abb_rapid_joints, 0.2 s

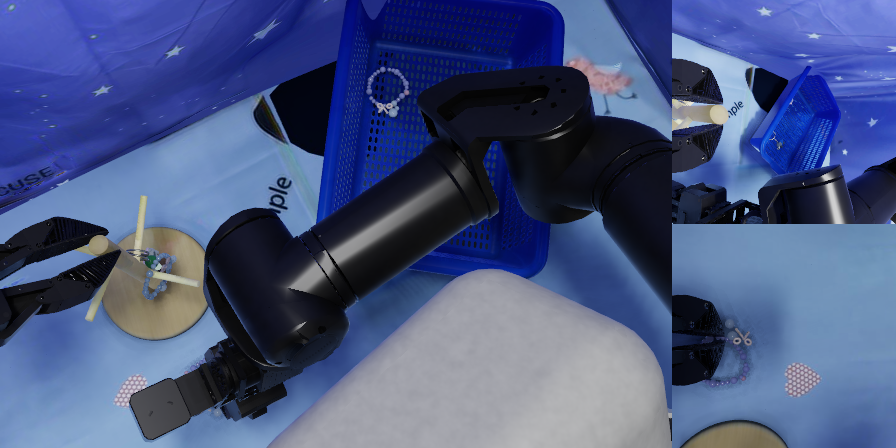R joints -60 -6 96 -101 -72 66 -18, 212 155 15, 0 35 -94, 100 0 0, 5. L joints 40 97 26 -124 58 12 -41, 370 165 268, 11 -78 -62, -99 -14 0, 19. Camera 158 26 1012, 18 -9 -98, -44 -90 0
T_ROB_R: MoveAbsJ [-60.2,-5.5,96.2,-101.0,-71.8,65.8,-18.2], vmax, fine, tool0;
T_ROB_R: g_MoveTo 4.7;
T_ROB_L: MoveAbsJ [40.0,96.7,26.2,-123.7,58.1,11.7,-41.2], vmax, fine, tool0;
T_ROB_L: g_MoveTo 18.7;

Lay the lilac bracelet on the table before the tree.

T_ROB_R: MoveAbsJ [-60.1,-5.3,96.5,-100.6,-71.4,65.5,-18.0], vmax, fine, tool0;
T_ROB_R: g_MoveTo 0.0;
T_ROB_L: g_MoveTo 0.0;
